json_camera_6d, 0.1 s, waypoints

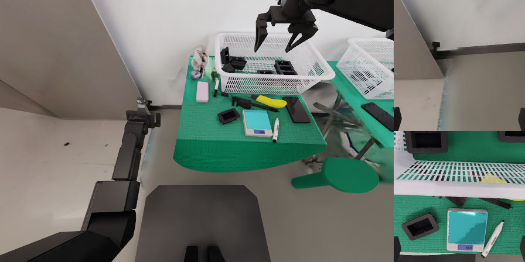R 241 -266 399, 0 36 93, 100 1 0, 99. L -251 -85 634, -10 -46 88, 99 7 15, 99. Base. Camera 460, 0 -50 -87
{"right": {"position": [0.241, -0.266, 0.399], "rotation": [0.007, -0.931, 0.364, 1.000, 0.008, 0.000], "gripper": 0.099}, "left": {"position": [-0.251, -0.085, 0.634], "rotation": [0.133, -0.885, -0.447, 0.986, 0.072, 0.151], "gripper": 0.099}, "base": [0.000, 0.000, 0.000]}

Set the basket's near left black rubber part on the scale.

{"right": {"position": [0.241, -0.267, 0.399], "rotation": [0.011, -0.932, 0.361, 1.000, 0.012, -0.001], "gripper": 0.099}, "left": {"position": [-0.251, -0.085, 0.634], "rotation": [0.133, -0.885, -0.447, 0.986, 0.072, 0.151], "gripper": 0.099}, "base": [0.010, 0.001, 0.000]}
